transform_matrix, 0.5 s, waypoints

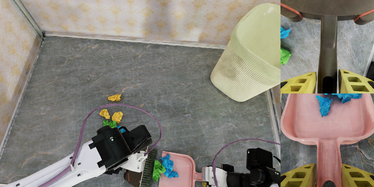R 135 -236 40, 2 60 -80, 100 -7 -3, 25. L 167 100 116, -3 17 -99, -100 6 4, 23. Camera 142 -1 757, 39 4 -92, 9 -100 0
right matrix: 0.074 0.997 0.017 0.135 0.796 -0.069 0.601 -0.236 0.600 -0.030 -0.799 0.040; gripper: 0.025
left matrix: -0.069 -0.997 -0.027 0.167 -0.983 0.063 0.170 0.100 -0.168 0.038 -0.985 0.116; gripper: 0.023

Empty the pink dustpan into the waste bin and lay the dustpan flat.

right matrix: 0.066 0.998 0.010 0.136 0.798 -0.059 0.600 -0.237 0.599 -0.031 -0.800 0.037; gripper: 0.000
left matrix: -0.041 -0.997 -0.062 0.161 -0.984 0.029 0.178 0.063 -0.176 0.068 -0.982 0.117; gripper: 0.000
